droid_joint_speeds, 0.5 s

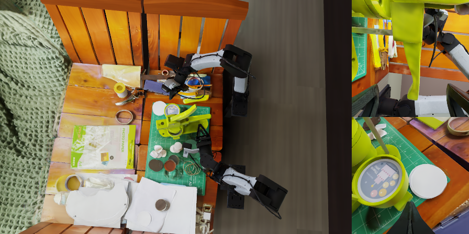R joints -13 102 55 -27 -50 -57, 356 -177 74, 34 71 -61, 83 -54 -17, 0. L joints -26 68 11 44 48 -85, 205 -8 157, 27 -95 -15, 12 -12 99, 79. Camera 298 251 1531, 2 -22 -98, -100 -9 0

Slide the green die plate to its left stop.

[0.00, 0.01, 0.00, 0.00, 0.00, 0.01, 1.00, 0.00, 0.00, 0.00, 0.00, 0.00, 0.00, 0.20]
